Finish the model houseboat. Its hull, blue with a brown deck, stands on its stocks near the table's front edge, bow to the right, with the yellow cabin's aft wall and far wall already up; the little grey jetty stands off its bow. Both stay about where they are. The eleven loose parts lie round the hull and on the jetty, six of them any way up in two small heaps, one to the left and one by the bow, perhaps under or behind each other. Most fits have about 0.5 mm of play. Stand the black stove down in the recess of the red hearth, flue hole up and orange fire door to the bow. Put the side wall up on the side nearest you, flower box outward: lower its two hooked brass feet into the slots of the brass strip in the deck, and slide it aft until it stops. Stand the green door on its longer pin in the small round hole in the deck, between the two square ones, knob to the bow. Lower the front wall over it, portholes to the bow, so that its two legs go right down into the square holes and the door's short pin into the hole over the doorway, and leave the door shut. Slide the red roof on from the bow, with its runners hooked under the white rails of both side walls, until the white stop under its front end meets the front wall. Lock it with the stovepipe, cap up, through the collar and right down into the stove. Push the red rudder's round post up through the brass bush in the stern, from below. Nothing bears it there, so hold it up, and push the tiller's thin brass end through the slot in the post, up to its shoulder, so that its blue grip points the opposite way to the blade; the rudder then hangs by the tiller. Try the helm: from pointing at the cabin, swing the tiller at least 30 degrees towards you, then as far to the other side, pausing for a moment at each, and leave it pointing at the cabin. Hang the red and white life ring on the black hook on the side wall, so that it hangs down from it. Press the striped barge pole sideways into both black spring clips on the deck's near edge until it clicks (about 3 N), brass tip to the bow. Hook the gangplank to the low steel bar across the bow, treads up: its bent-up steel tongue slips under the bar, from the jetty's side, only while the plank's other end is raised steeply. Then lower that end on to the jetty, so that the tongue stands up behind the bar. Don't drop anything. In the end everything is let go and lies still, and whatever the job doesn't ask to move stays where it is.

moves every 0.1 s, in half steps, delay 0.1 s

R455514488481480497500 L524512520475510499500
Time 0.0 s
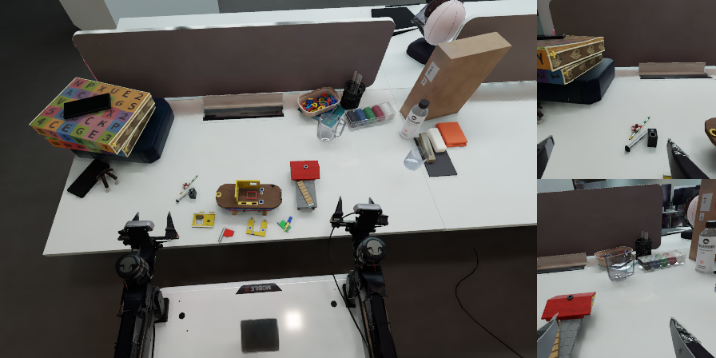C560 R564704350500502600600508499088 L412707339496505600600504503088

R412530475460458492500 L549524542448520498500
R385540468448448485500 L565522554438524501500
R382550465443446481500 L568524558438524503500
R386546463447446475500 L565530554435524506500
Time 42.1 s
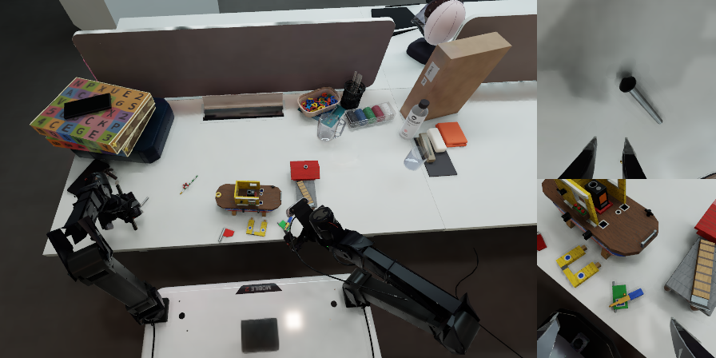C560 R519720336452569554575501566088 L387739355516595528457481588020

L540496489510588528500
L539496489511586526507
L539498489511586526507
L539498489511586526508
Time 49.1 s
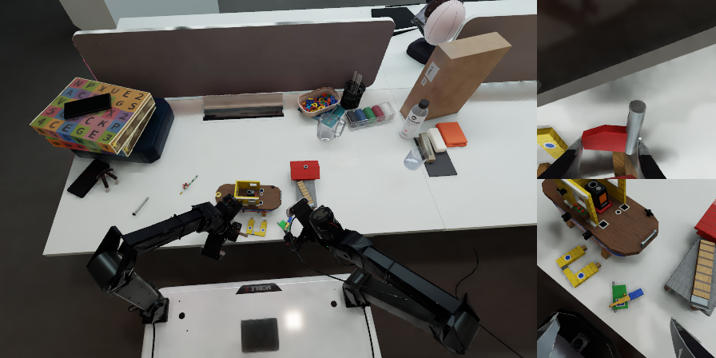C560 R519720336452569554575501566088 L463741338502597524406494533041

L505494503
L504498501
hold
hold
hold
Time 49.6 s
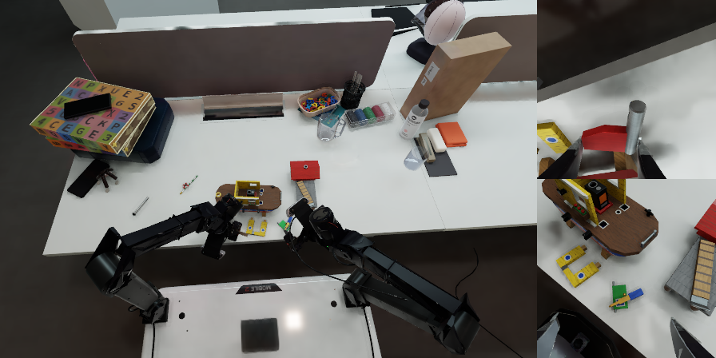C560 R519720336452569554575501566088 L463740338503597525406495533041

hold
L495492504497474482490
L490484507494450464490
L486480510491436455490
L488484510488436451490
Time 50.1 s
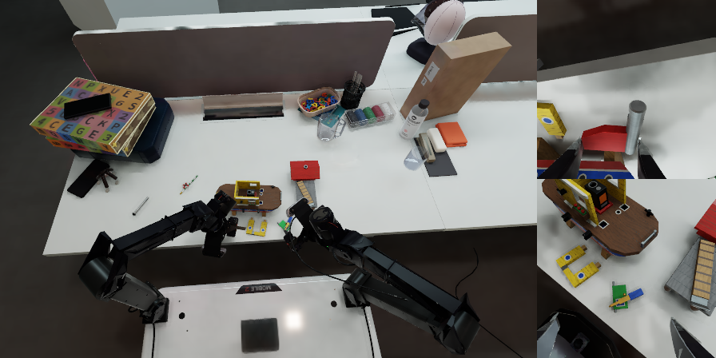C560 R519720336452569554575501566088 L462738339512596526401508514041

L489486511486436450490
L491486513485436448490
L492484515485436446490
L492484515482438445490
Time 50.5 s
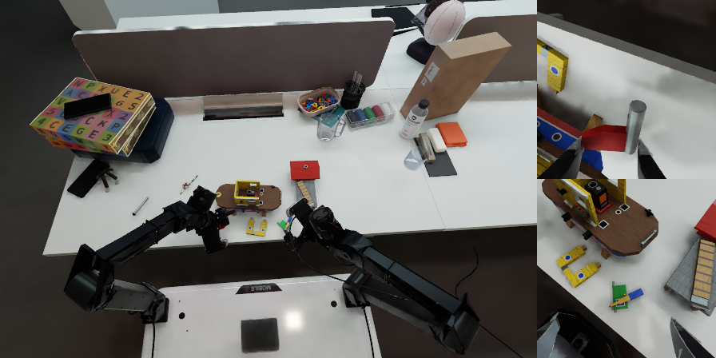C560 R519720336452569554575501566088 L458735342529592527411537472041

L492484517480440445490
L492484517480442443490
L493484519479444441490
L493484521479446439490
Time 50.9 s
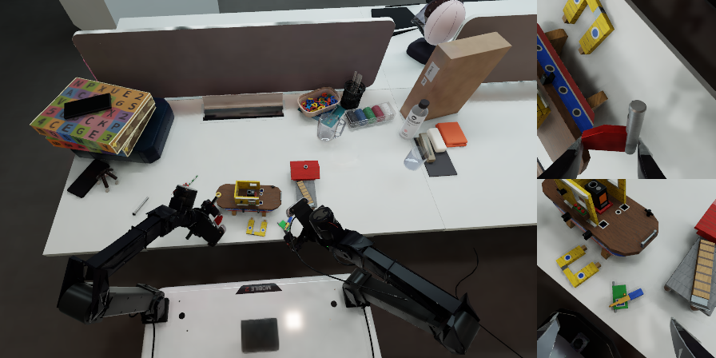C560 R519720336452569554575501566088 L455732345546582533445556437041

L492484523476448436490
L491484526475450434490
L491486527473454435490
L492488529473458433490
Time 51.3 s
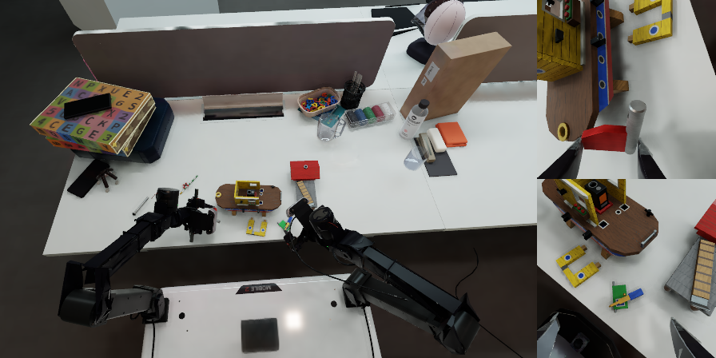C560 R519720336452569554575501566088 L452731350561568541493556418041

L488492532470460431490
L487494535470464430490
L485502544469468428490
L483510550469472428490
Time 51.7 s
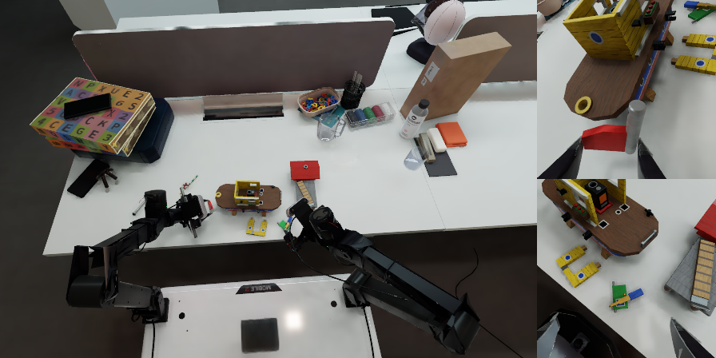C560 R519720336452569554575501566088 L448731356573549548536533413041

L482534563473480435490
L484554575477486442490
L501554554487492462490
L517540531497498480490
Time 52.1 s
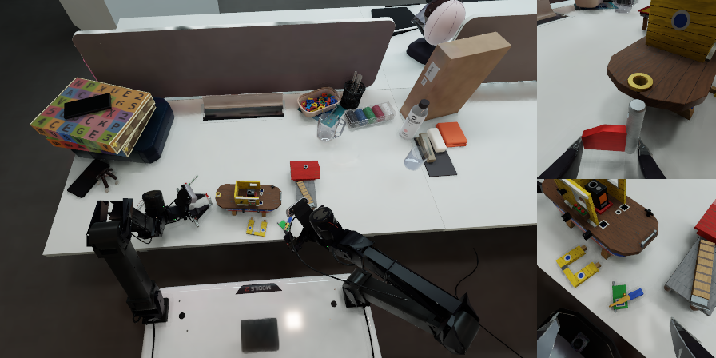C560 R519720336452569554575501566088 L444742368579530553556498417041

L517516510504502491490
L511504501
L505502496
L505504495
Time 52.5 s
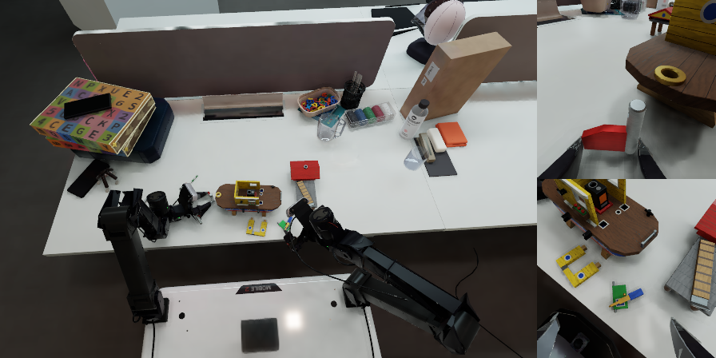C560 R519720336452569554575501566088 L445745371580525554557496418041

L505504495
L503504495
L503504495
L503504495
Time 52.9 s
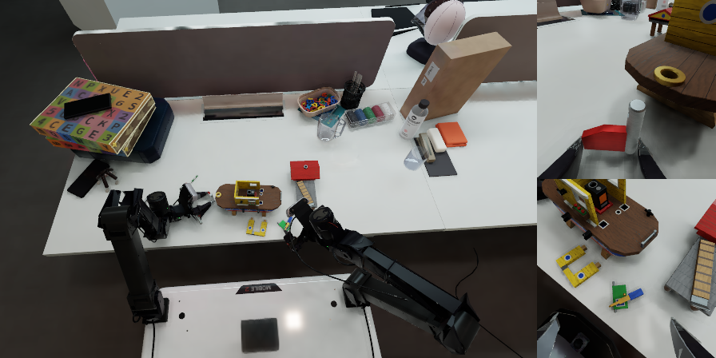C560 R519720336452569554575501566088 L445745371580524554557496418041

L503504495
L503504495
L501504496
L501502498
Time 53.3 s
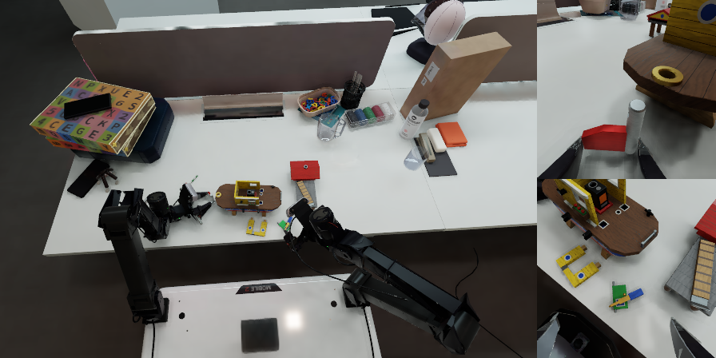C560 R519720336452569554575501566088 L446745371581524554556496417041

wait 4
L511506495
L519508493496502501490
L521508494
L510508497
L508508500
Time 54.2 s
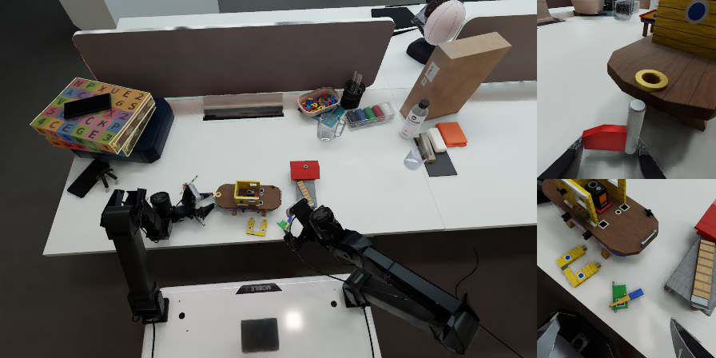C560 R519720336452569554575501566088 L449745370582524552554497416041

L512508499
L518506499
L524506495
L525506493
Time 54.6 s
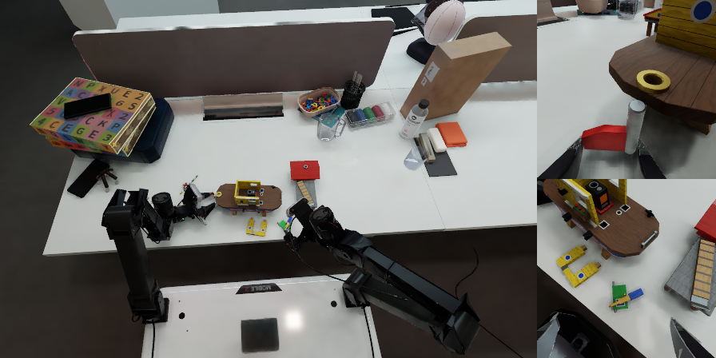C560 R519720336452569554575501566088 L449745371580525554557497418041

L520506490495504497490
L516504489495506497490
L516504489495506497490
L516506489495506497490
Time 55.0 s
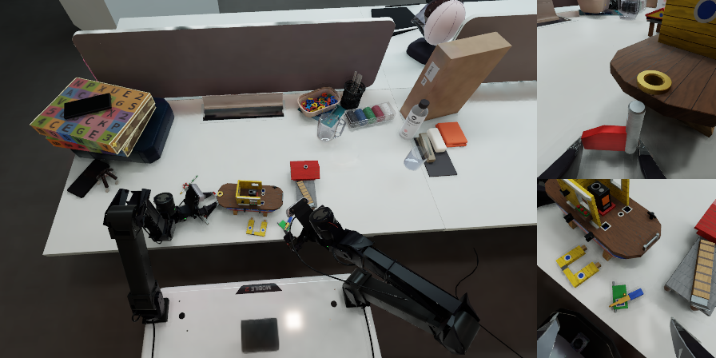C560 R519720336452569554575501566088 L450745371580525555558498418041

L514506490495506497490
L513506488495506497490
L513506488495506497490
L513506488495506497490
L510504491496506499490
L507502494498504499490
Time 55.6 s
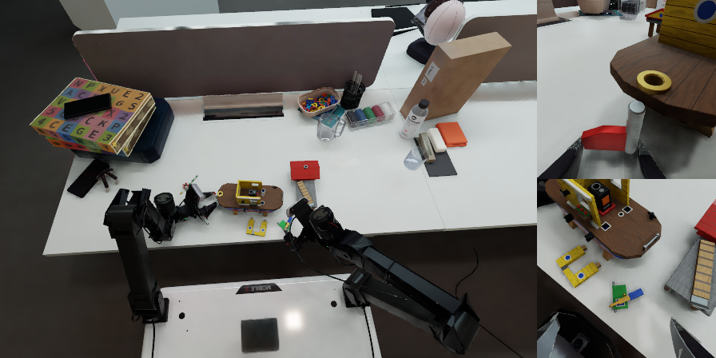C560 R519720336452569554575501566088 L450745371580525555557498418041

L509502493
L509502493
L509502493
L507502494
L509502493
L509502493
L507502494
L507502494
L513502494498506499490
L519502495496508499490
L525504493495510497490
